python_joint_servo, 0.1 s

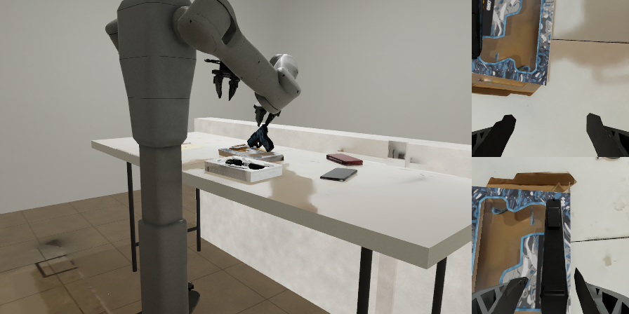R joints -42 -73 48 -79 -21 49 79, 503 28 141, 14 49 -86, 97 -23 3, 41. L joints -31 -60 50 -68 -52 13 -83, 458 204 251, -22 -13 -97, -97 11 21, 57. Camera -651 -938 282, 71 69 -18, 70 -72 0
right.servo_j([-0.734, -1.273, 0.845, -1.385, -0.371, 0.859, 1.373])
right.gripper.move(0.041)
left.servo_j([-0.540, -1.042, 0.864, -1.193, -0.902, 0.219, -1.443])
left.gripper.move(0.057)

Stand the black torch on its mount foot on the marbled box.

right.servo_j([-0.639, -1.164, 0.791, -1.481, -0.266, 0.823, 1.481])
left.gripper.move(0.058)
